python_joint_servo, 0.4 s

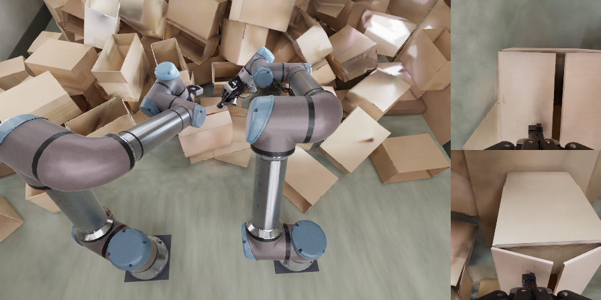R joints 86 -59 84 -98 -51 -114, 632 -24 262, -18 65 -74, -97 -26 1, 0. L joints 62 -77 107 -128 -98 47, 549 97 262, 5 -20 -98, 97 26 0, 0. Camera -133 -23 1119, 52 -1 -86, -5 -100 -1
right.servo_j([1.499, -1.030, 1.459, -1.707, -0.896, -1.989])
right.gripper.move(0.000)
left.servo_j([1.084, -1.348, 1.869, -2.232, -1.719, 0.825])
left.gripper.move(0.000)

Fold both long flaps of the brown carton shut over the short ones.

right.servo_j([1.497, -1.038, 1.488, -1.734, -0.897, -1.991])
left.servo_j([1.092, -1.325, 1.864, -2.249, -1.721, 0.833])
